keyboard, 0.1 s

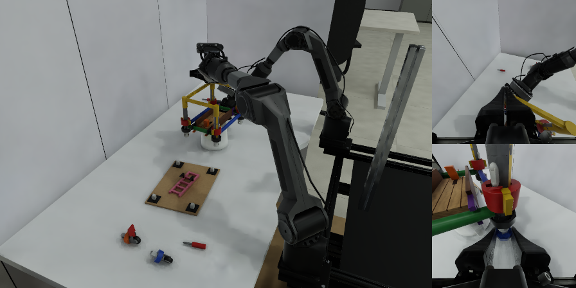R -10 603 1091, -71 45 -55, -60 2 80, 28. L -12 424 1078, 1 49 87, 100 0 -1, 0. Camera 643, 0 55 84, 100 0 0

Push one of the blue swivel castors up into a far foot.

R> r1 x11
